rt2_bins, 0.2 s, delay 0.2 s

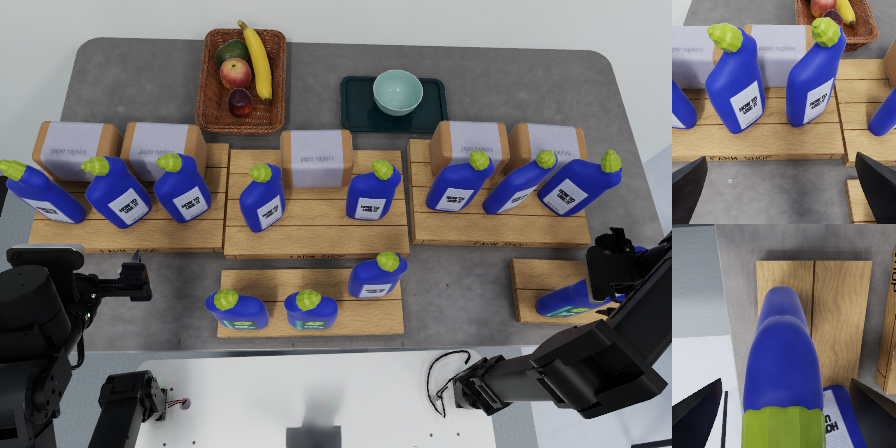R 160 -505 186, 1 2 -100, 100 -7 1, 75. L 197 300 293, 78 -1 -62, -1 -100 -1, 87. Camera -7 8 932, 37 -7 -93, -4 -100 6

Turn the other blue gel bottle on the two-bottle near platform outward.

0 128 116 142 130 113 96 0 128 128 128 128 128 128 0
